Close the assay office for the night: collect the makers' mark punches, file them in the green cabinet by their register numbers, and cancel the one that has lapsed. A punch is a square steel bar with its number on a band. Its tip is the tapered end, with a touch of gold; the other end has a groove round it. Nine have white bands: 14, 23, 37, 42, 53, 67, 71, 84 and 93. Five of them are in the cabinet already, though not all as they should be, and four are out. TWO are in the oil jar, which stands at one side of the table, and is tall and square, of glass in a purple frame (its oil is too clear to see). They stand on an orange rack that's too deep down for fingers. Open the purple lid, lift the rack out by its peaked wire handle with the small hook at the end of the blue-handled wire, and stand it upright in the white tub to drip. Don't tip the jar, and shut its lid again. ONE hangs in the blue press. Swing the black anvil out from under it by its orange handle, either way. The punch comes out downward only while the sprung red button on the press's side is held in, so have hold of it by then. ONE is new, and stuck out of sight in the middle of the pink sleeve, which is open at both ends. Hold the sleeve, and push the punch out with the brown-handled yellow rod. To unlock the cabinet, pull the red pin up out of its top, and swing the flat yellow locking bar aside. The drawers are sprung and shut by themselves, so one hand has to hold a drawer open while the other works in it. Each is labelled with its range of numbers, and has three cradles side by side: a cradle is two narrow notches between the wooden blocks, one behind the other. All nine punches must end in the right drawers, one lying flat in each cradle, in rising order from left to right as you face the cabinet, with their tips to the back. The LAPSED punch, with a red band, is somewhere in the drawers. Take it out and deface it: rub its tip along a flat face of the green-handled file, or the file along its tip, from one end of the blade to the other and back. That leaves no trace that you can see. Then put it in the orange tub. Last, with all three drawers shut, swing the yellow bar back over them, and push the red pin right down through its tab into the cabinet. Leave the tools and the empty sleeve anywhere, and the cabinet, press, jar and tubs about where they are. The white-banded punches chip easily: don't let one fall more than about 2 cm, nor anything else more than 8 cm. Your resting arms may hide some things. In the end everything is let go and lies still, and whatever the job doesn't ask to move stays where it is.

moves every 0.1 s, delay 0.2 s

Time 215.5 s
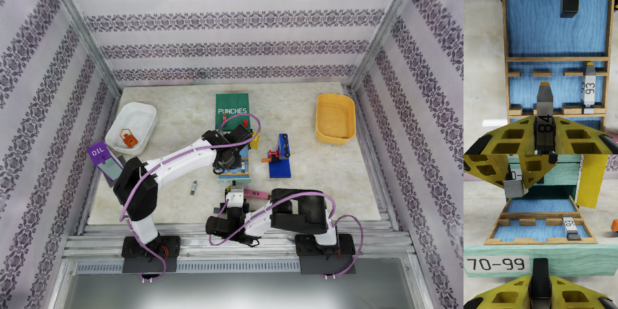C561 R493724342499517599600500501012 L490713359505596529600494502012

R500499497 L506512493495500503490
R500499498 L505510494496501502490
R500499498 L504511496497502502490
R500499497 L504508496498502501490
R501499497 L503504495498502501490
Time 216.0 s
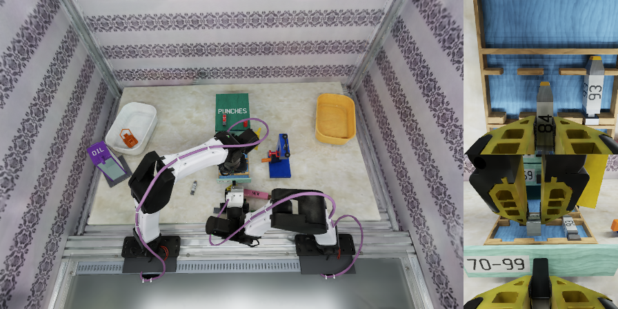C561 R493724342499517599600500501012 L491721358500598522600500502012

R500499498 L504500496
L504499495
L504499495
L504499495
L504499496
L503499496
L503499497
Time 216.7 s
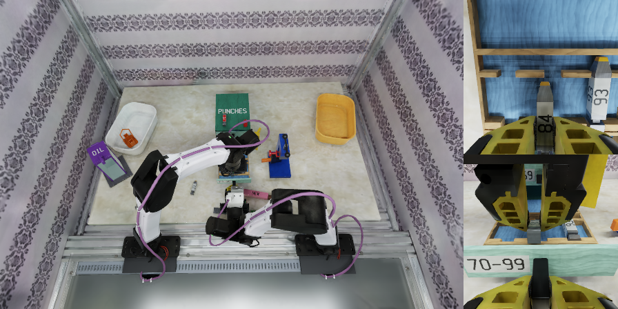C561 R493724342499517599600500501012 L492723358498598521600501502012

L502499498
L501498499
L501498500
L501498501
L501498501
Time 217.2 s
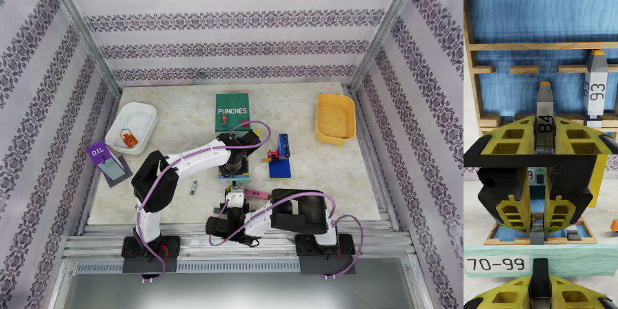C561 R493724342499517599600500501012 L492723357499598520600501501012

L501498501
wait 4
L499502504
L498503508499499500490
L498505510
L498506510
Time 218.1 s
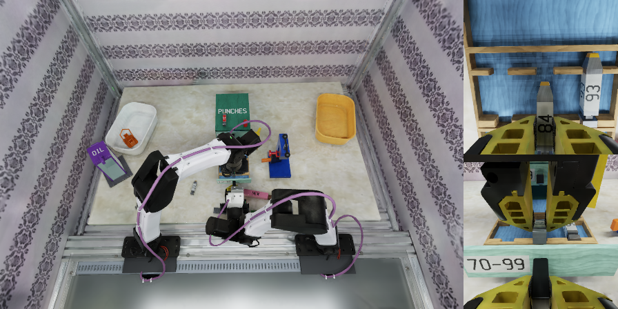C561 R493724342499517599600500501012 L493722357500598521600500500012

L496505511
L496503513
L496502515
L495501517
L495501519501497501490
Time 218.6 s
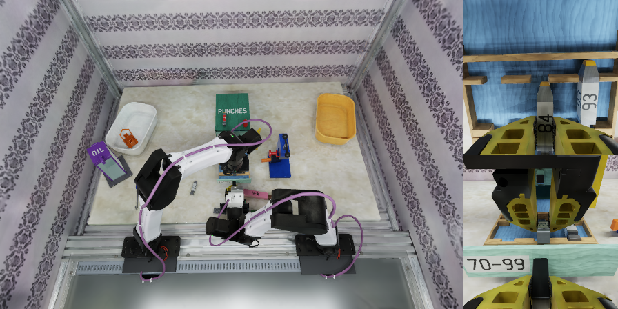C561 R493724342499517599600500501012 L494724358500598519600501499012

L495501522502497500490
L496501519503497500490
L496501519504497499490
L498501520509497499490
L500501520514497498490
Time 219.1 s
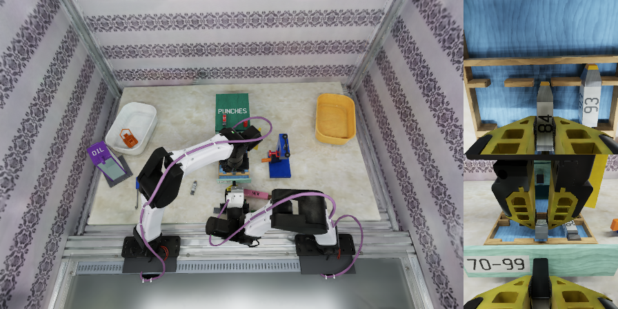C561 R493724342499517599600500501012 L493723359498599516600502499012

L501501522519497498490
L502500523524496497490
L501500520524496497490
L501499519524495497490
L499501514520495497490
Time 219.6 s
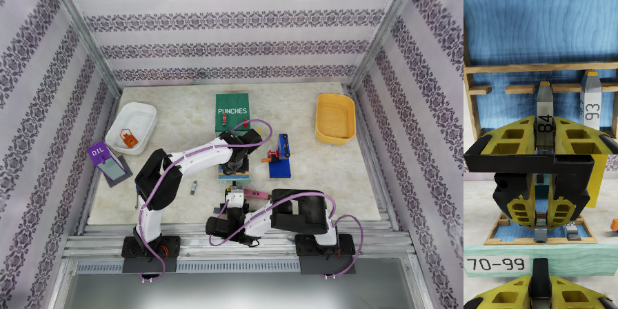C561 R493724342499517599600500501012 L493724361498597525600503498012

L497503509516496498490
L498504508512496498490
L498505508509496499490
L498505508507496499490
L497505508506496498490
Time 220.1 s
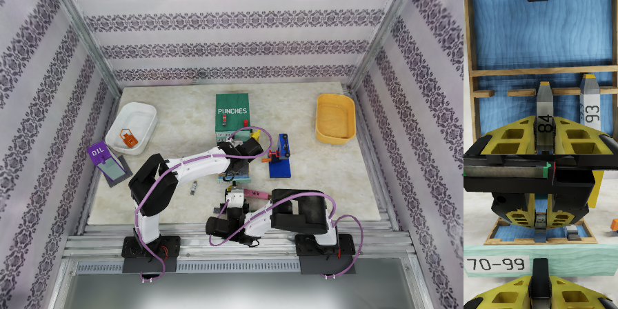C561 R493724342499517599600500501012 L493724361498592539600503498012

L497506508505496498490
L497506508505496498490
L498506508505496498490
L497506508505496498490
L495502503498496499490
L493498499490496500490
L492491492485496500490
L491485487481496501490
L493477484484497497490
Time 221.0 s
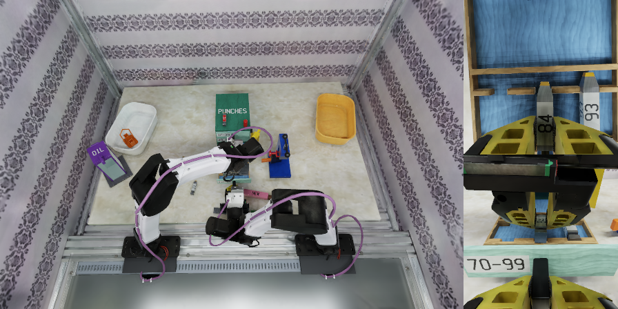C561 R493724342499517599600500501012 L493723361497593537600503498012

L493474482487497494490
L492484483489497494490
L494486486492496494490
L495493494496496496490
L495501499498496499490
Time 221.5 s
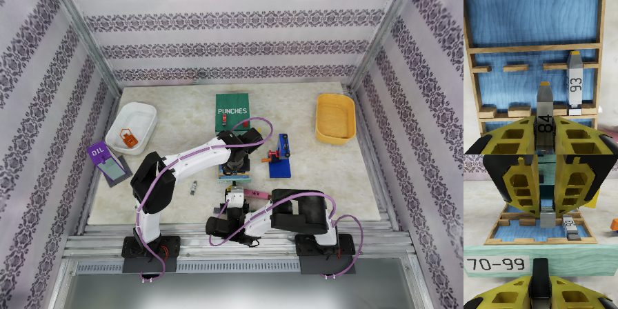C561 R493724342499517599600500501012 L495718356502598521600498498012

L493506502498496501490
L492510502498496503490
L493513504500496503490
L494515505501496504490
L494511506502496503490
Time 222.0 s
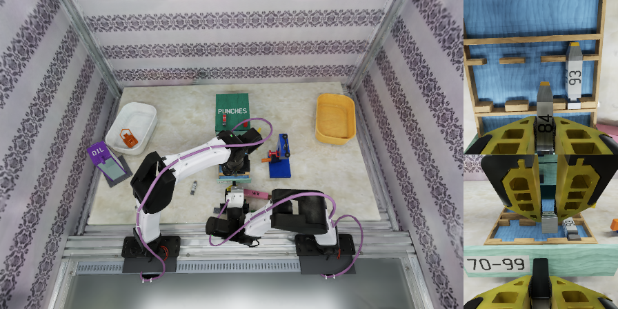C561 R493724342499517599600500501012 L495719355502598518600498498012

L494509505502496502490
L493506505502496502490
L493506505502496502490
L493506505502496502490
L493505505503496502490
L494506504502497502490
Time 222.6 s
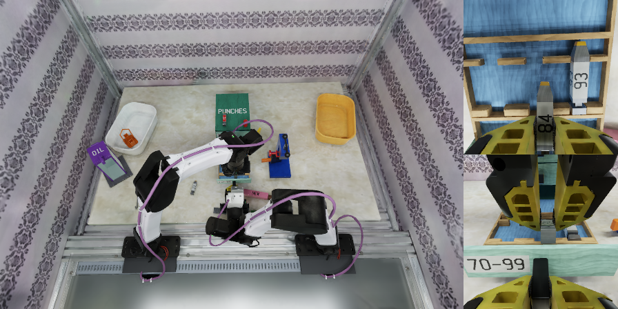C561 R493724342499517599600500501012 L495721355501598517600500499012

L495505503
L497502502
L498502502
L498501501
L498501500
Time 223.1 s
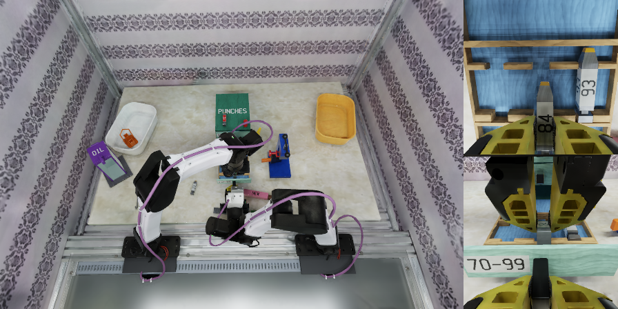C561 R493724342499517599600500501012 L494722356499598520600501501012

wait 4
L501501503
L502502506500501499490
L502503508
L503502509
L503501509501502498490
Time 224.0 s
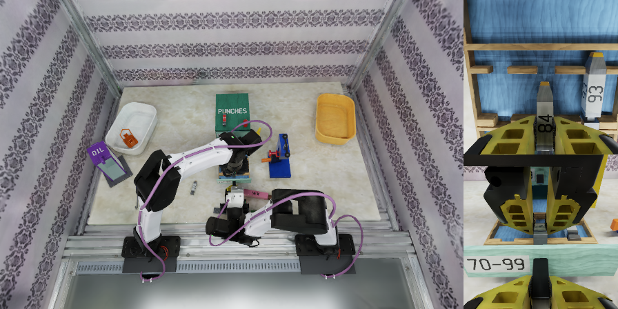C561 R493724342499517599600500501012 L493723357498598519600502502012

L503502510
L502502511
L502502511499502499490
L502501512
L502501514
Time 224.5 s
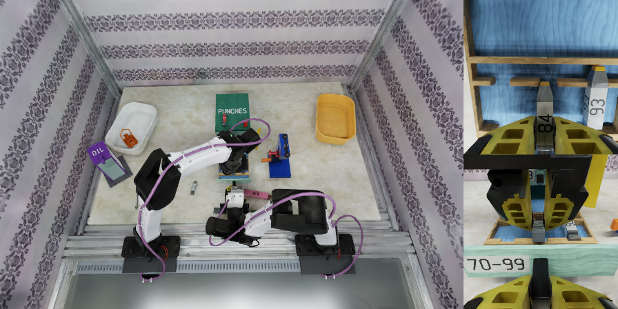C561 R493724342499517599600500501012 L492724359498598520600501503012

L502500514
L502500517
L502500518
L502501518
L504500519508501498490
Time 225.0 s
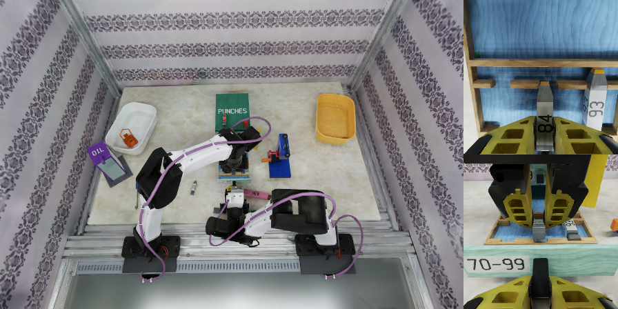C561 R493724342499517599600500501012 L492723360497598517600502502012

L506500520513501497490
L507500521518501497490
L508499522522500497490
L507499519523500498490
L506498515522499498490
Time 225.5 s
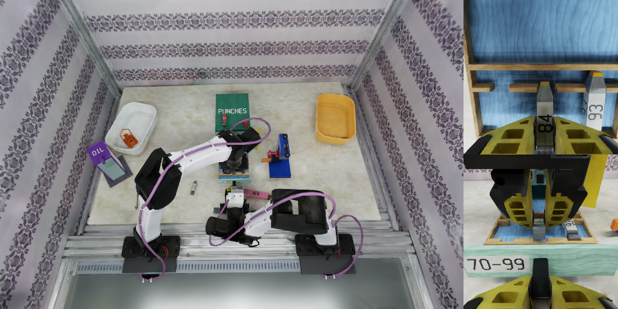C561 R493724342499517599600500501012 L493724361498597523600501502012

L503501507517499499490
L501503501512499500490
L501502502508499499490
L501501502505500499490
L501501502
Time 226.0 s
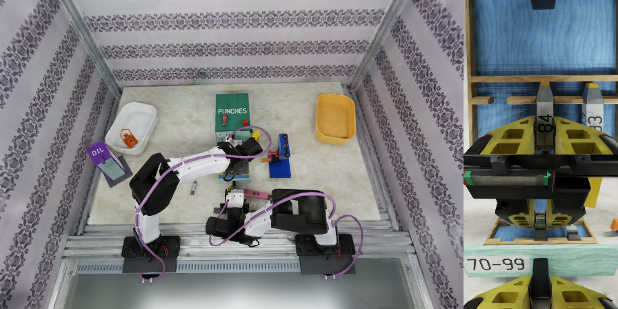C561 R493724342499517599600500501012 L493725362498591541600502501012

L501501502
L501501502
L501501502
L501501502
L501501502
L500496500501500500490
L500491498
L500491498501500500514
L500491498501500500509
L500491498501500500507
L500491498
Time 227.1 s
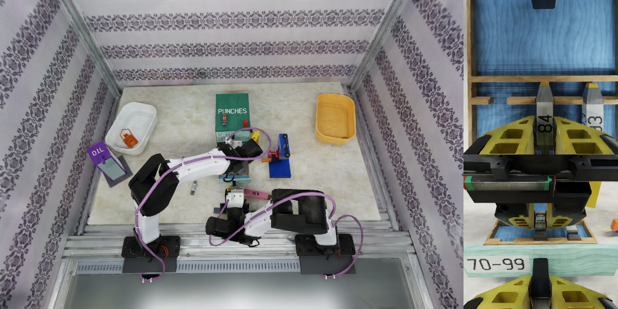C561 R493724342499517599600500501012 L493725362498590543600502501017

L500491498
L501491499
L500492500
L500487499
L499482498501500500500
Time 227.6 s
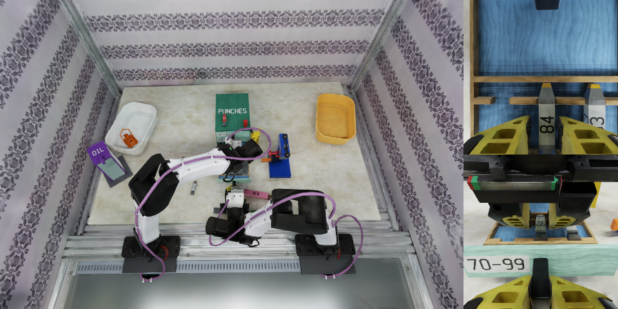C561 R493724342499517599600500501012 L492725362497590543600502502021

L498474496500500500500
L497468494499501501500
L493470495499503498500
L488475496499506495500
L475483499499511494500
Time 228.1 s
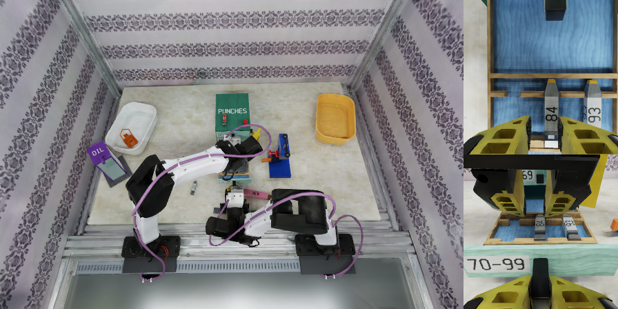C561 R493724342499517599600500501012 L491719362496590543600503502021

L463491500499515494500
L449502505500518496506
L447506509503520495506
L446511511506521495506
L448513513508522494500
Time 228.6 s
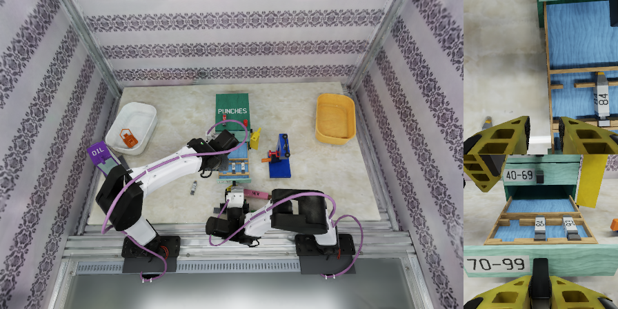C561 R493724342499517599600500501012 L473713361502591542600501495024

L452515516511521495500
L455516519514520495500
L468519521513518496500
L478521522511516496500
L492518521509510496500
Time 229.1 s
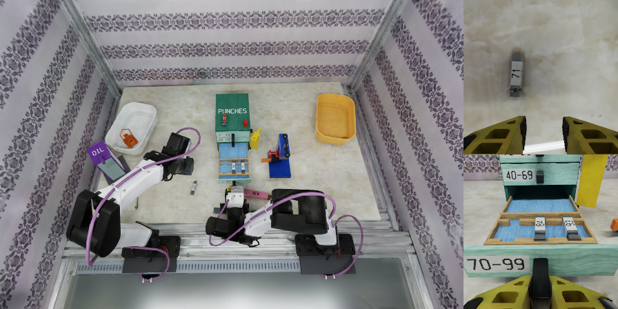C561 R493724342499517599600500501012 L443722362506589544599501486028

L497517517506503497500
L504513513504502497500
L506507510503502497500
L506504509504502497500
L506503508503502497500
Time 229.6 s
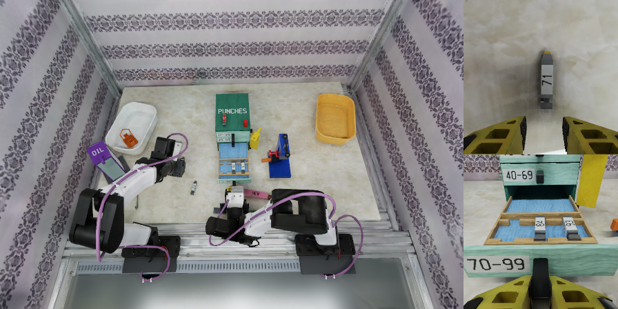C561 R493724342499517599600500501012 L436728366507588547598502482028

L506504507503503497500
L506504506503503497500
L505503505502502497500
L505502504502502497500
L504500504502502498500
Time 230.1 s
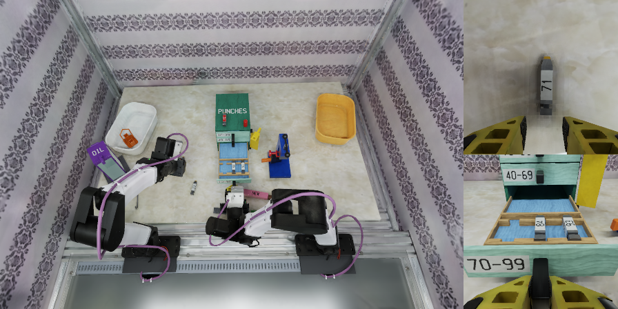C561 R493724342499517599600500501012 L437729367507587549598502482028

L503499502
hold
hold
hold
hold
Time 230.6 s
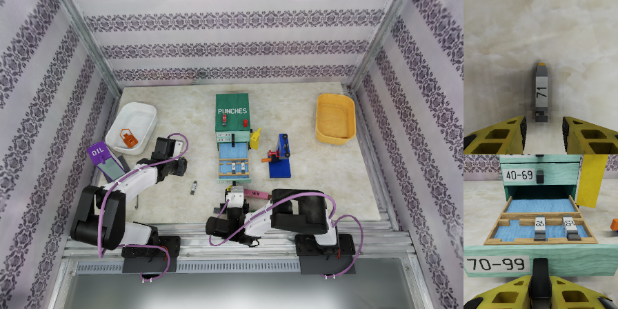C561 R493724342499517599600500501012 L438729368510586550598500481028

L500505505
L500510510501500500500
L501511514
L502507515504500499500
L503504514504500499500
L502502513504500499500
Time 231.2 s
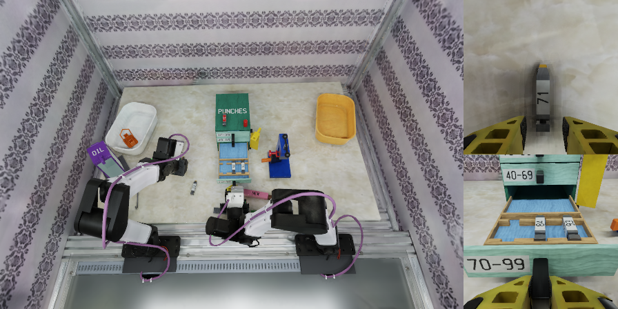C561 R493724342499517599600500501012 L438733369510587549598500480028

L501505511
L501505510
L501508506500500500500
L500509503499500500500
L500506502
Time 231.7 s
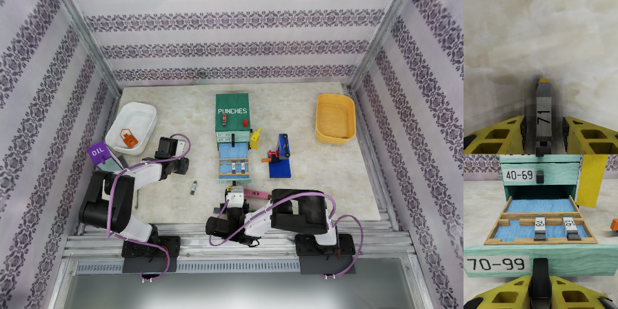C561 R493724342499517599600500501012 L438736373510586551598500480028

L500502502
hold
hold
hold
hold
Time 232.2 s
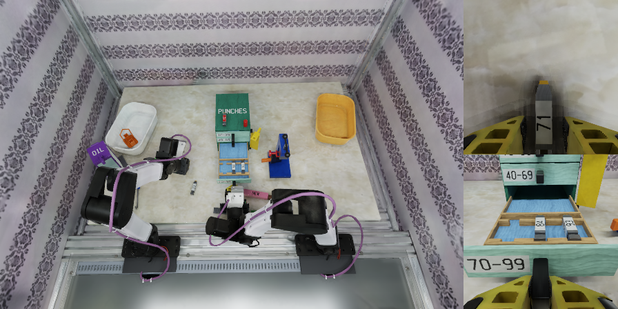C561 R493724342499517599600500501012 L438737373510586550598500480028

L500500501500500500472
L500500500500500500472
L500500500500500500489
L500500500500500500490
L500500500500500500490
L499490498498499501490
L498480495497499501490
L499471490495497502490
L501463487494495503490
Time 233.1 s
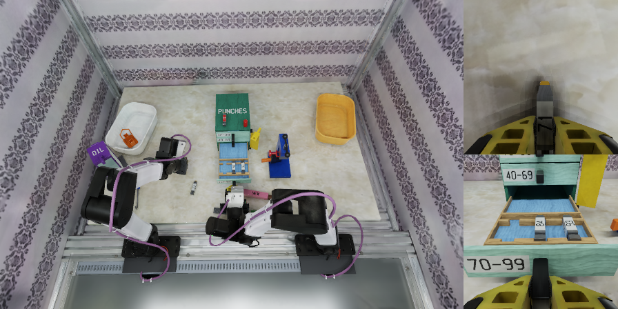C561 R493724342499517599600500501012 L438737373510586549598500480012

L514459485493492502490
L524462480491489501490
L538465472488485501490
L543465467486482502490
L549462466487480502490
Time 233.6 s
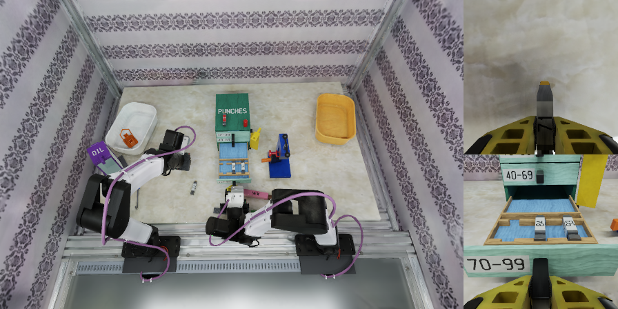C561 R493724342499517599600500501012 L445727370509590543599498483012

L550464467488479502490
L547475466486480503490
L545482465485481504490
L536493470485485505490
L529501474486489505490
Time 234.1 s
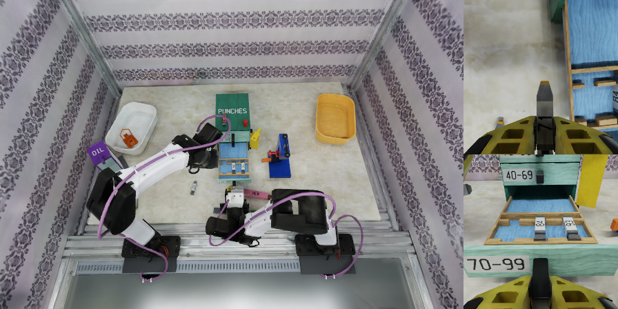C561 R493724342499517599600500501012 L472713361509594533600492495012

L514511483489493506490
L506516489491496507490
L500515492493498507490
L499511494495499507490
L499508496497501505490
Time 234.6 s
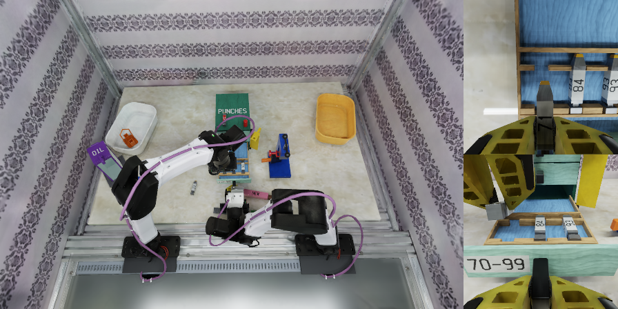C561 R493724342499517599600500501012 L484717357504598522600495504012

L500508499498502504490
L500505498499501503490
L499502497499501503490
L499499497
L498498497
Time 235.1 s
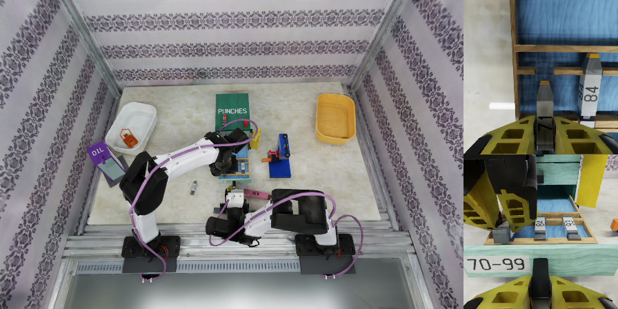C561 R493724342499517599600500501012 L484723357501598518600499503012

L498498497499501503490
L498498497499501503490
L498498497
L499497498
L499497498
L498498497
L497499497
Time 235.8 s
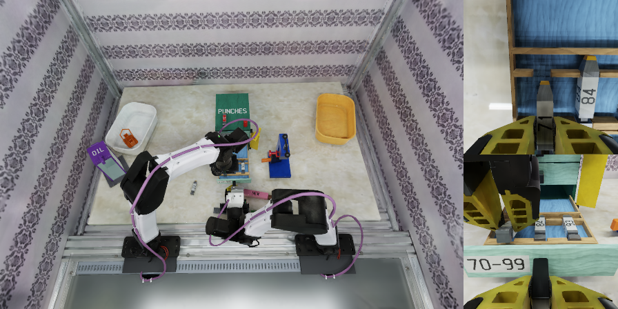C561 R493724342499517599600500501012 L485723357501598518600499503012

L497500498
L497500500
hold
hold
hold
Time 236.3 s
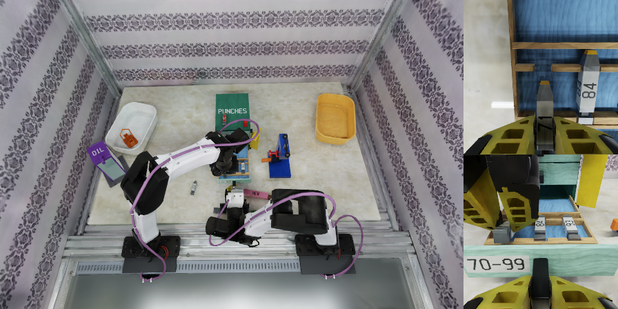C561 R493724342499517599600500501012 L484722356499598517600500503012

hold
L499502505
L499504509501500499490
L499505511
L500505512501501498490
L500503514
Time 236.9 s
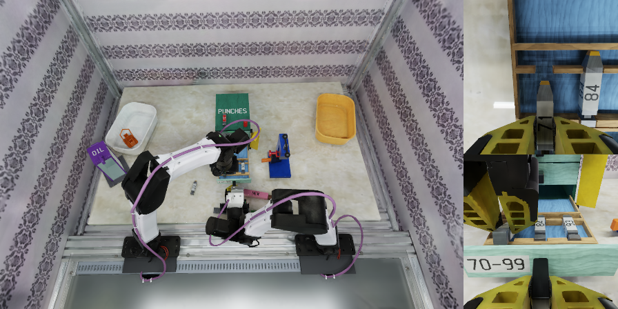C561 R493724342499517599600500501012 L484723357498599517600502501012

L499503516501499498490
L499503517
L499502517
L499502517
L500501517
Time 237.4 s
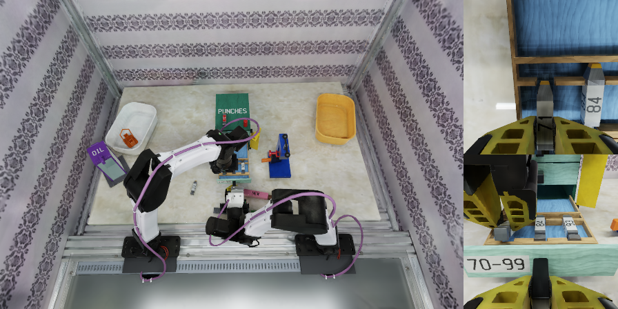C561 R493724342499517599600500501012 L484723359498599517600502500012

L500501514
L500501512
L500501512507499498490
L502501512513499498490
L503501514518498498490
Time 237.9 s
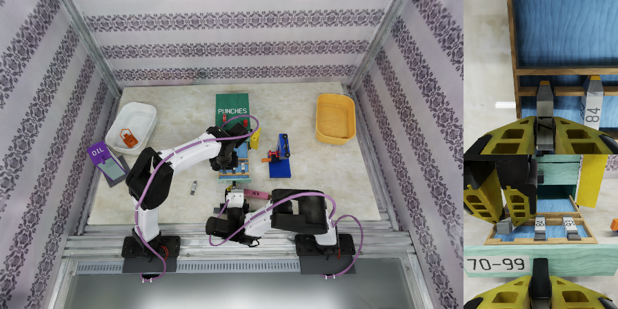C561 R493724342499517599600500501012 L484723361498599515600502501012

L502501516523497497490
L502500515523497497490
L502499514522496496490
L500502509518496496490
L499504503514496497490
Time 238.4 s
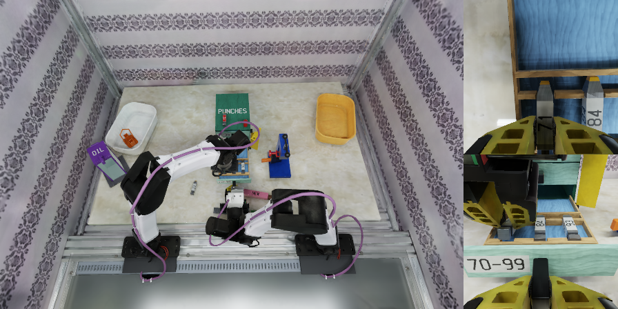C561 R493724342499517599600500501012 L484724361497595530600504498012

L498503503510496497490
L498503503506497497490
L498502503504497496490
L498502503503497496490
L498502502502497496490
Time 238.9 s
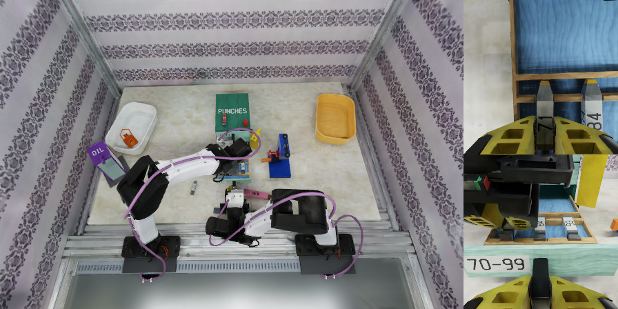C561 R493724342499517599600500501012 L484725362496591542600505499012

L498502502502497496490
L498502501502497497490
L499502501502497497490
L498502501501497497490
L498497500501498498490
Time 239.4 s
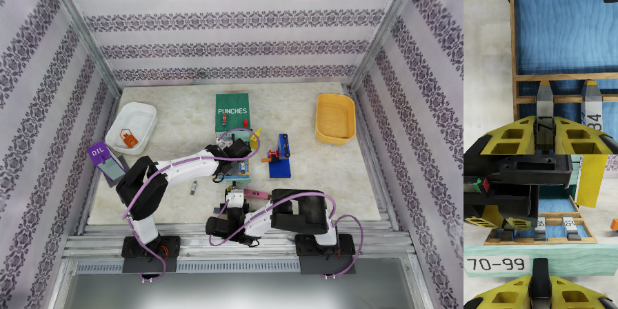C561 R493724342499517599600500501012 L484725362497590543600503499012

L497491498
L498491498500498499514
L497492499500498499509
L498491500501498498507
L499491501501498498500
L499491501501498498500
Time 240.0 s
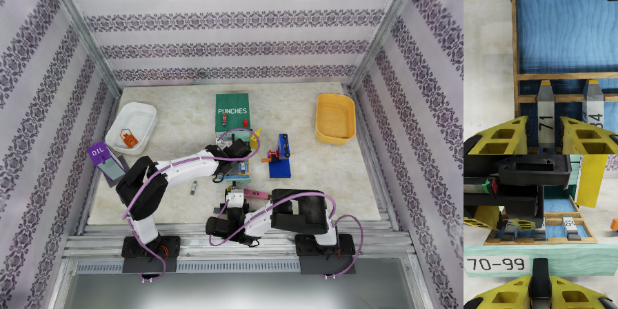C561 R493724342499517599600500501012 L484725362497591542600504500021

L500491501501498498500
L500491501502498497500
L500486500502498498500
L499482499
L495478494499500501500
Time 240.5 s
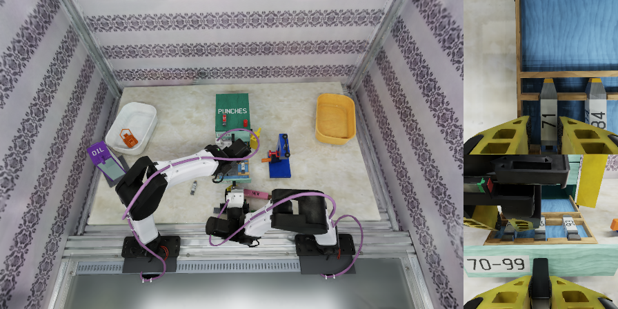C561 R493724342499517599600500501012 L483724362497591542600503501021

L492475490497501503500
L486477486495502502500
L481481482495504500500
L470486476496507497504
L463491471497509495500
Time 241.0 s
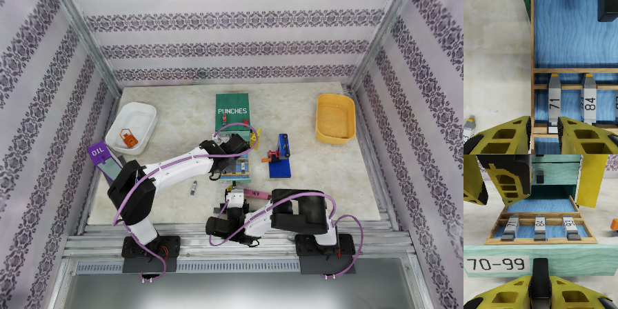C561 R493724342499517599600500501012 L481715360497590543600502502021

L453506465499512497506
L455515464501514498500
L462529465504517499505
L471535471508519499500
L482538481509517498500
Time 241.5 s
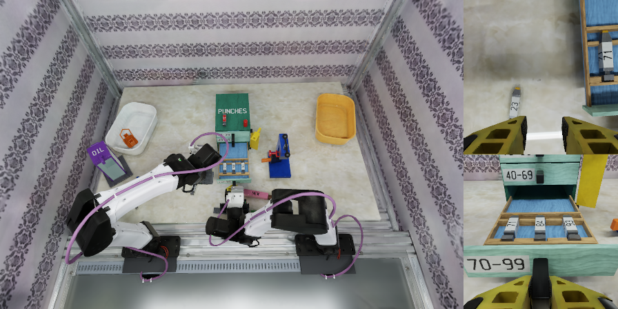C561 R493724342499517599600500501012 L462711346503590543600499494028

L491537490509515497500
L498532502507509497500
L500528507504503498500
L504517510503501498500
L507510509502502497500
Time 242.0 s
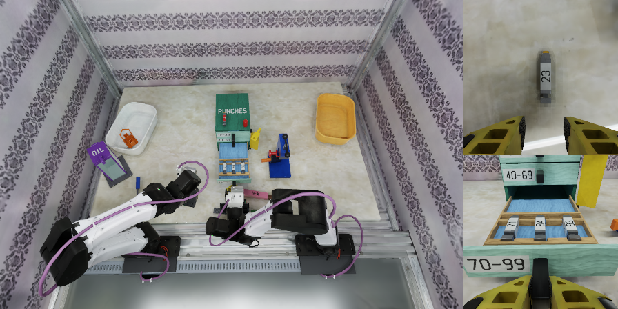C561 R493724342499517599600500501012 L451726337508587548598502481030

L506507507502502498500
L505507504
L504508502
L504508502
L503507501
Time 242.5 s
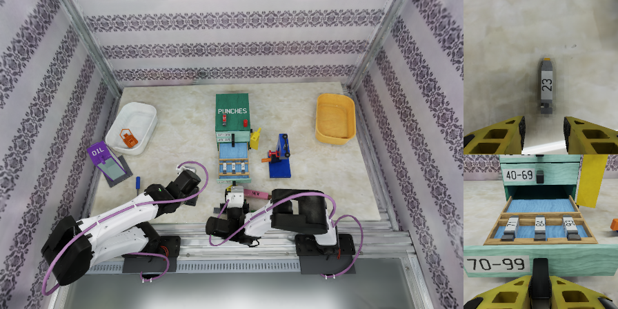C561 R493724342499517599600500501012 L451727339509586550598500482030

L504503501
L503501501
L502500501
hold
hold
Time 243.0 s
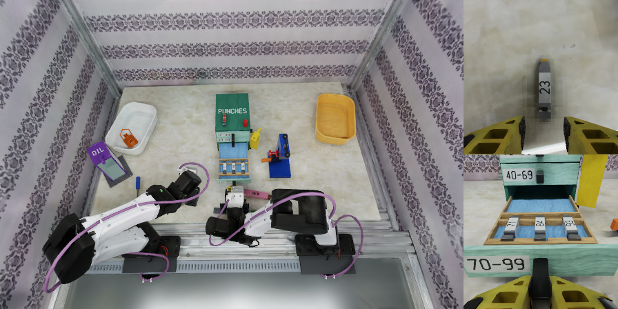C561 R493724342499517599600500501012 L452729339510586550598501480030

hold
hold
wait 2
R500505509498499500490
R499510519497497499490
R494504532498495501490
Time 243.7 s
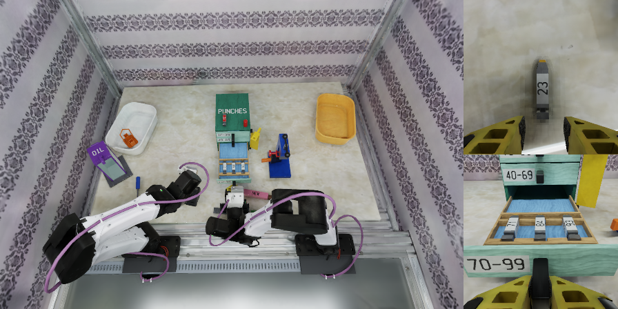C561 R493724342499517599600500501012 L452729340511586550598500479030

R488498542500494503490
R485495553501493503490
R482493560502493503490
R484496561501492502490
R485498560501492500490
